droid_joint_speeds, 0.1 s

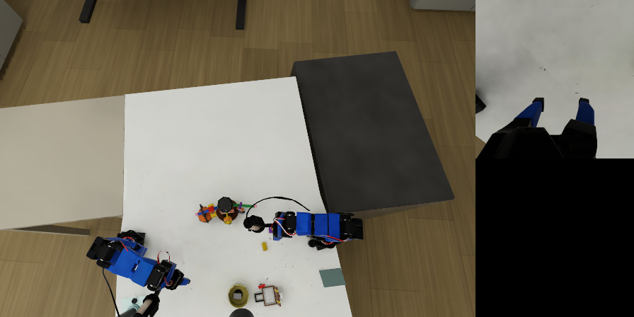R joints 23 -28 41 71 96, 20 -155 68, 1 11 -99, 99 -14 0, 37. L joints 21 -15 18 85 -4, -85 148 93, -2 -3 -100, -58 -82 4, 45. Camera -25 -43 894, 33 -1 -94, -8 -100 -1

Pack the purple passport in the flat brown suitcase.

[0.01, 0.06, -0.02, -0.03, 0.07, 0.67, 0.00, 0.00, 0.00, 0.00, 0.00, 0.60]
